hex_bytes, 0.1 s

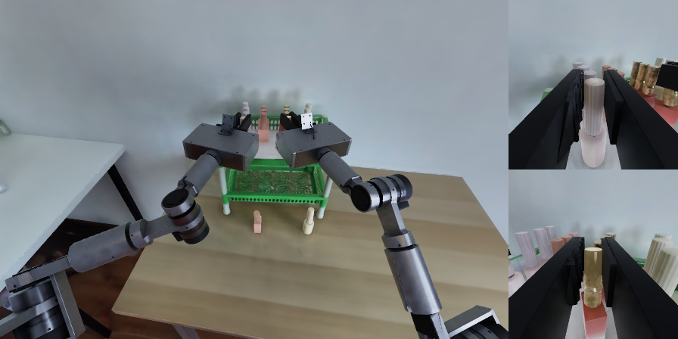R 87 328 555, -35 3 94, 94 1 35, 15. L -31 323 543, 34 3 94, 94 0 -34, 17. Base. Head 0 42. Camera 613, 0 67 74, 100 1 0

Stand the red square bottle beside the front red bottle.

7FB808804800800800D5E8047FF802800800800CF6800800800800800
